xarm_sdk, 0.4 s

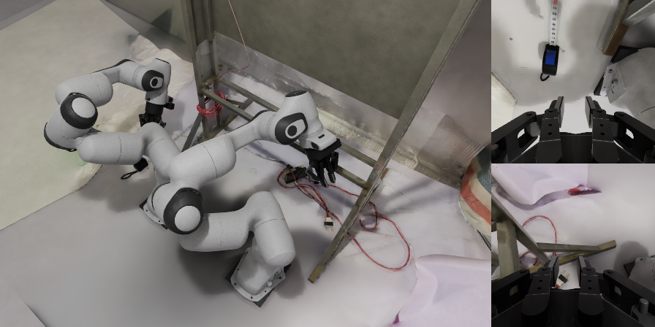R 257 -306 367, -10 -58 -81, -95 29 -10, 24. L 84 461 188, -58 -15 -80, 18 -98 6, 27. Camera -428 -495 1383, 45 36 -82, 63 -78 0
right.set_servo_cartesian([257.0, -305.9, 366.9, -173.1, -35.7, -111.1])
right.set_gripper_position(240)
left.set_servo_cartesian([84.5, 460.9, 187.9, 175.9, 37.0, 7.8])
left.set_gripper_position(271)

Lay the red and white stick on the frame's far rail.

right.set_servo_cartesian([232.5, -372.8, 357.7, -171.5, -38.2, -115.9])
left.set_servo_cartesian([87.6, 425.5, 239.2, 175.5, 25.5, 13.1])
left.set_gripper_position(270)
